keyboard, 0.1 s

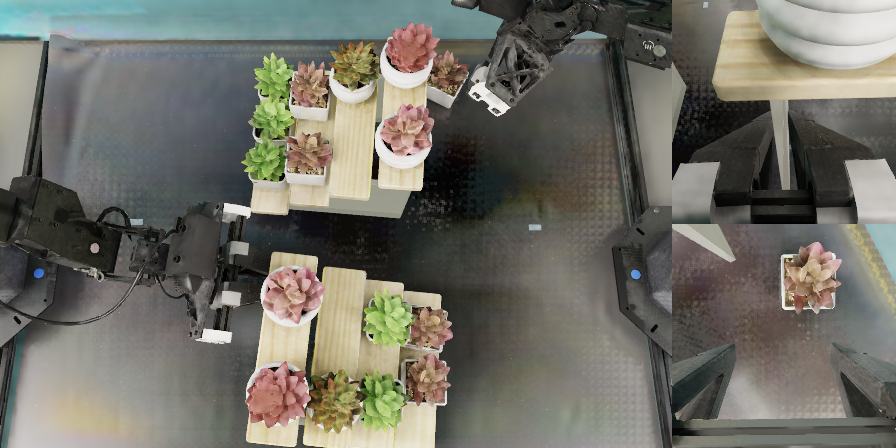R 209 683 417, -30 94 18, 50 -1 86, 60. L -42 690 136, 92 39 -9, -10 0 -99, 7. Camera 811, 2 96 29, 100 -2 0

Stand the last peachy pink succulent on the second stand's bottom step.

R> f1 w4 L> x7
